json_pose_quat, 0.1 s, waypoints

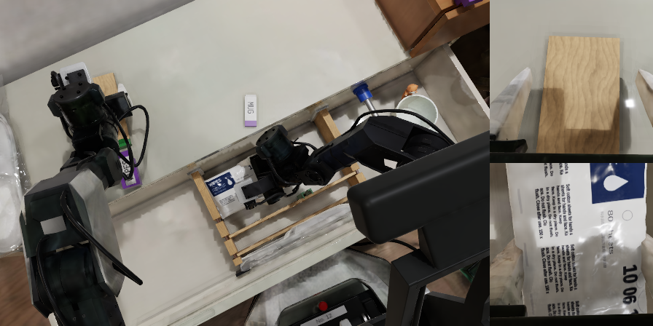R 363 59 -158, 21 52 -83, 97 0 24, 85. L 616 279 37, 75 -1 -66, -5 -100 -5, 91. Camera 251 119 762, 17 -7 -98, -40 -92 0
{"right": {"position": [0.363, 0.059, -0.158], "rotation": [0.106, -0.651, -0.700, -0.273], "gripper": 0.085}, "left": {"position": [0.616, 0.279, 0.037], "rotation": [0.011, -0.910, 0.035, -0.414], "gripper": 0.091}}

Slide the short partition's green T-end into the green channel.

{"right": {"gripper": 0.045}, "left": {"position": [0.623, 0.281, 0.025], "rotation": [0.007, -0.913, 0.034, -0.407], "gripper": 0.092}}
